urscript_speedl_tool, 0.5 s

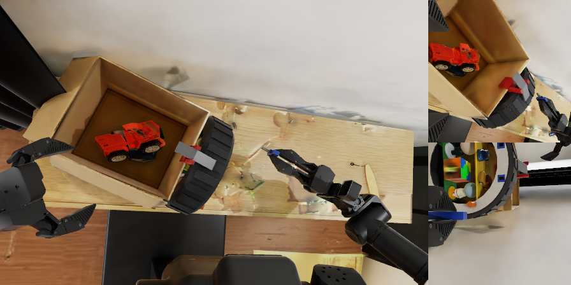R 420 798 25, -85 17 49, 50 1 87, 12. L -73 625 -22, 60 77 23, 36 0 -93, 108. Camera 1019, 28 96 7, 96 -28 0

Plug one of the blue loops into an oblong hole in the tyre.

speedl(in_tool([0.095, -0.128, 0.086, 0.10, 0.33, -0.01]), a=5) # right
rq_move(255) # right
speedl(in_tool([0.000, 0.000, 0.000, 0.00, 0.00, 0.00]), a=5) # left
rq_move(1) # left
